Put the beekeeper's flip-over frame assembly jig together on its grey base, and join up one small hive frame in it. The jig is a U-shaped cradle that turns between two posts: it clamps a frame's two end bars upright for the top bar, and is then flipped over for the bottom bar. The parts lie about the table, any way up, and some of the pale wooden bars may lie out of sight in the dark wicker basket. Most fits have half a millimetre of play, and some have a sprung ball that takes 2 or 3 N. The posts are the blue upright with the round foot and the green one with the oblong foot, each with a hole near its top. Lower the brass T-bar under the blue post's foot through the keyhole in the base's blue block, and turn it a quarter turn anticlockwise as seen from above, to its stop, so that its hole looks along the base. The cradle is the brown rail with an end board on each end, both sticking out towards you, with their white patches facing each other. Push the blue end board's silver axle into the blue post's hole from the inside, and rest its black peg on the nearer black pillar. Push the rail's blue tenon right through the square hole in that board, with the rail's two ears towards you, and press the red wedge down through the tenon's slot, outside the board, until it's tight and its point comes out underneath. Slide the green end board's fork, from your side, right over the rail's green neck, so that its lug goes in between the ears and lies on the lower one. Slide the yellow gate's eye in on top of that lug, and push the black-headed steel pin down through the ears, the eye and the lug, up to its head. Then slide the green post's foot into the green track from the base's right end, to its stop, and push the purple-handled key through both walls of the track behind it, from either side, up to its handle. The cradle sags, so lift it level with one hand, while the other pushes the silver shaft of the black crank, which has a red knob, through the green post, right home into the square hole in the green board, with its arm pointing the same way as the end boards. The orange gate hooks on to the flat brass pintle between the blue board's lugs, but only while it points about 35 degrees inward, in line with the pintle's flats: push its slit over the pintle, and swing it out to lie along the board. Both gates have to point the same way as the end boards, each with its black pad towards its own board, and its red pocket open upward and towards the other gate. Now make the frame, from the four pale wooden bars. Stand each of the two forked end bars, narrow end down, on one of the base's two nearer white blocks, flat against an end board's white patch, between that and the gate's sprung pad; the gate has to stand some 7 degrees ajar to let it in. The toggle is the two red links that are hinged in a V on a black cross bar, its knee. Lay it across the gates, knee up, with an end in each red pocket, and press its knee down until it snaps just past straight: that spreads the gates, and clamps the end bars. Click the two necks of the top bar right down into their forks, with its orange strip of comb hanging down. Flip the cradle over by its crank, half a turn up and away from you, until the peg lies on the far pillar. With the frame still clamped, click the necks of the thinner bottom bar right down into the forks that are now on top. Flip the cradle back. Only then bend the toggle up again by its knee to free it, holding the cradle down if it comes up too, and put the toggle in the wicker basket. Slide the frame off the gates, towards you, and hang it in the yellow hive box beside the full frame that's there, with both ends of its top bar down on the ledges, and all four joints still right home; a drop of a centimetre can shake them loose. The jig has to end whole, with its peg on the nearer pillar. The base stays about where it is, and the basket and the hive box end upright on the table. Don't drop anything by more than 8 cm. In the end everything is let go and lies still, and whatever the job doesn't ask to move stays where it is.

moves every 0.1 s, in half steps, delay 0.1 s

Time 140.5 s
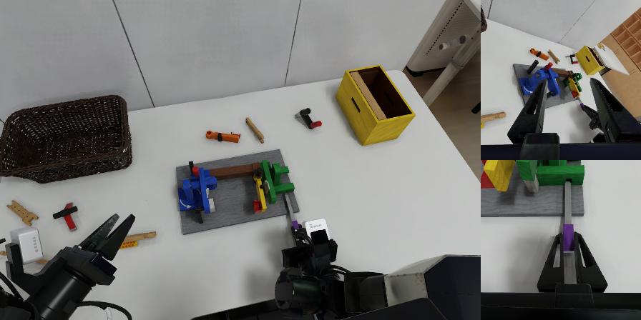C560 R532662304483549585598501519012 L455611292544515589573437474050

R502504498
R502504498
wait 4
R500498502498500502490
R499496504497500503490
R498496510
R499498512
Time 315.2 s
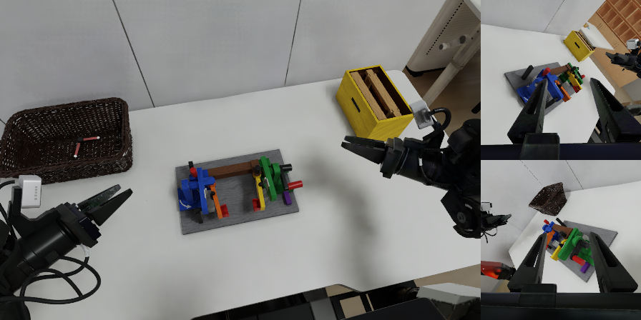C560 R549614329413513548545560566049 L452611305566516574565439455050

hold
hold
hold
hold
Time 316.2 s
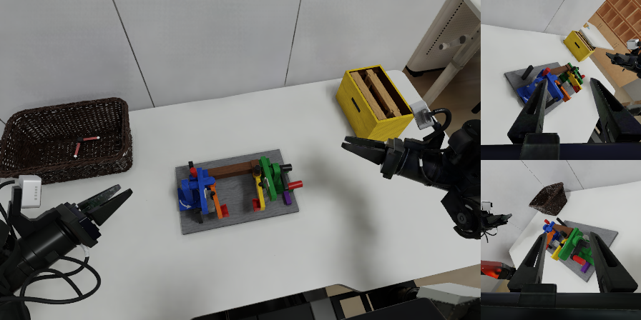C560 R549613329413513547545560566049 L452611305566516574565439455050

done
